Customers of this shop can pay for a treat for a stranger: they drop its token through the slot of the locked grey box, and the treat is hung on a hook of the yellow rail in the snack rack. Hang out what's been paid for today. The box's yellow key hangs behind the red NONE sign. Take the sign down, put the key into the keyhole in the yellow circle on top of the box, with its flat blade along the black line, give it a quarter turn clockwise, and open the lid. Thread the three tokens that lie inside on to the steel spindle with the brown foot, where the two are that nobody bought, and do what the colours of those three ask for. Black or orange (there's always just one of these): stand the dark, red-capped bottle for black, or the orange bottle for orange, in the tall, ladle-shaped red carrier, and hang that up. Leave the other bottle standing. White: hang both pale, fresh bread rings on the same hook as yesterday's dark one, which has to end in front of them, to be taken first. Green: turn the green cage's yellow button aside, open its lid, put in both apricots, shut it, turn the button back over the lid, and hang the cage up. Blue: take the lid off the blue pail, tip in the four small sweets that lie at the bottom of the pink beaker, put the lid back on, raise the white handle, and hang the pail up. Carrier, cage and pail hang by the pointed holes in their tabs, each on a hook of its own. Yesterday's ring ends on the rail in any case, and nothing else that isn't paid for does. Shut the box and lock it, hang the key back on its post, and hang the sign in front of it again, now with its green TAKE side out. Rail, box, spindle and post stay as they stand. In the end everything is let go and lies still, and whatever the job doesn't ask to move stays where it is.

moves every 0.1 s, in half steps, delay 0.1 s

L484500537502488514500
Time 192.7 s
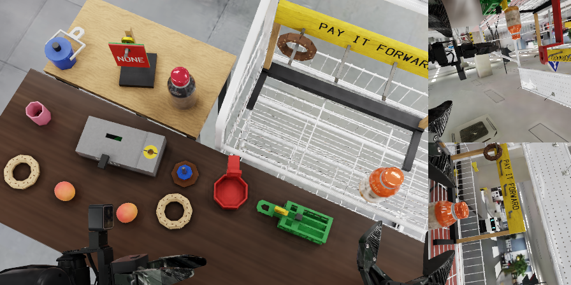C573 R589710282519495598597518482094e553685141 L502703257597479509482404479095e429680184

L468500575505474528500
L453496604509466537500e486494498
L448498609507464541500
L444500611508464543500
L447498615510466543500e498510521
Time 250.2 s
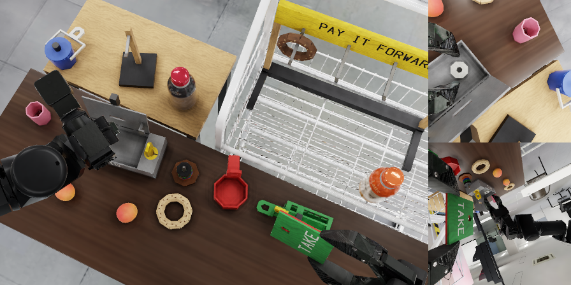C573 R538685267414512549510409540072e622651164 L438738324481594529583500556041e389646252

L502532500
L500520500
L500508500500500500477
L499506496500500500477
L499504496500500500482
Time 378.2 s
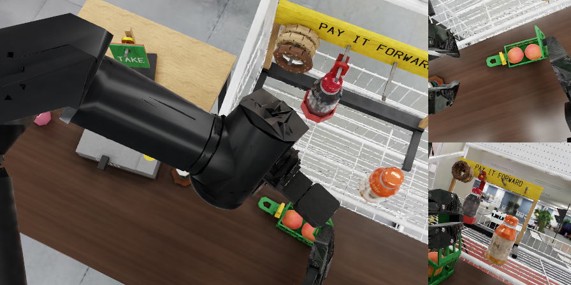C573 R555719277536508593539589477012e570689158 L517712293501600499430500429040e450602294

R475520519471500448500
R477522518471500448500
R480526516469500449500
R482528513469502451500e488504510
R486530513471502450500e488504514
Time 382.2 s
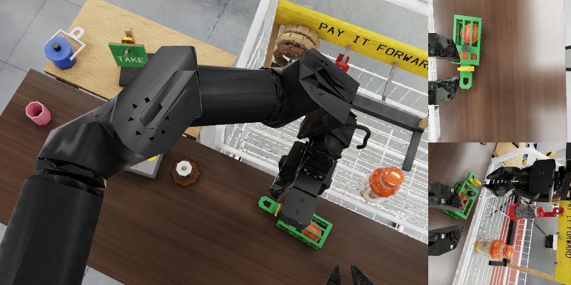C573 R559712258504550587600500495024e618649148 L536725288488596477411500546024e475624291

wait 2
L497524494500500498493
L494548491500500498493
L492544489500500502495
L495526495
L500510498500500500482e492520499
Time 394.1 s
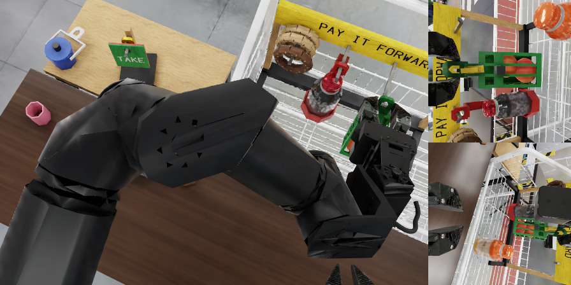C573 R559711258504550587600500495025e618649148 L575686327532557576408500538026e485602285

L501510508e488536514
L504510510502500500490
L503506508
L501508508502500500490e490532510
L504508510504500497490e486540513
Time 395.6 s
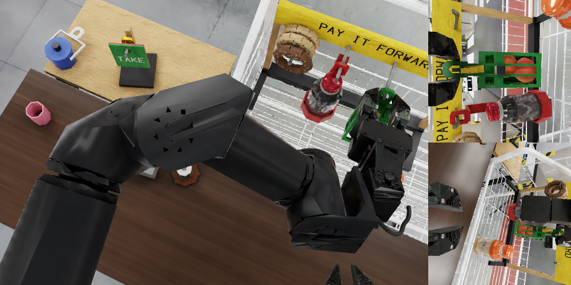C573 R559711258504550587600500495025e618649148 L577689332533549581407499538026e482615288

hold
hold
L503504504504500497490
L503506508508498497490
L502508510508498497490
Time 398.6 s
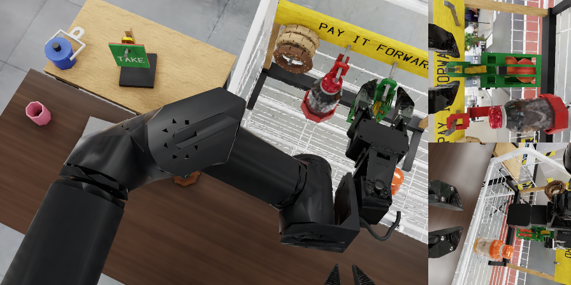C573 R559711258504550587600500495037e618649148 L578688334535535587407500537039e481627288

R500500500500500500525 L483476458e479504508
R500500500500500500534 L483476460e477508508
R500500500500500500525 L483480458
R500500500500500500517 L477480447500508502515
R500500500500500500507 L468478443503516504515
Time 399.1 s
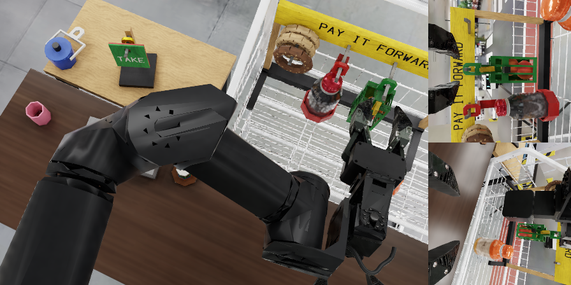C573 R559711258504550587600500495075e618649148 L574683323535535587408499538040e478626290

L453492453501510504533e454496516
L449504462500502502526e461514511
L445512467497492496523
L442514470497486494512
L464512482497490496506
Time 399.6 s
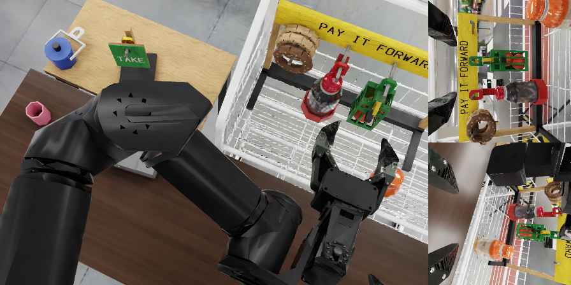C573 R559711258504550587600500495079e618649148 L560681312536534587407500538077e470626292

L489508494
hold
hold
hold
hold
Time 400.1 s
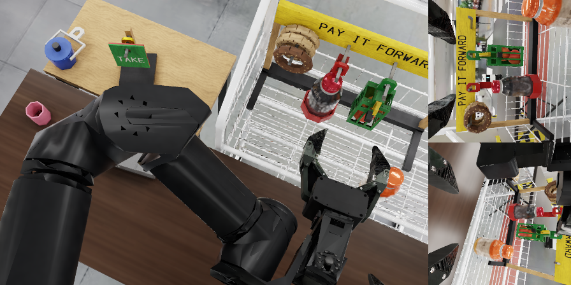C573 R559711258504550587600500495079e618649148 L559682311535535587407500537079e470627292

hold
hold
hold
hold
hold
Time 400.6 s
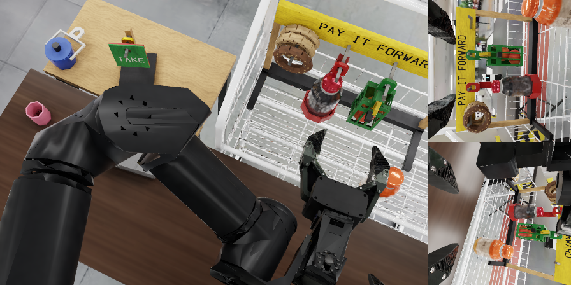C573 R559711258504550587600500495079e618649148 L559683311535535587407500537079e470628292

hold
hold
hold
hold
hold
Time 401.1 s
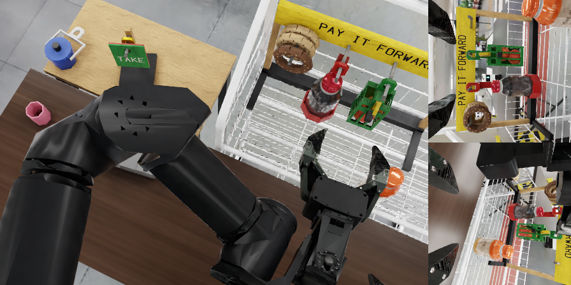C573 R559711258504550587600500495079e618649148 L559683311535535587407500537079e470628292

done
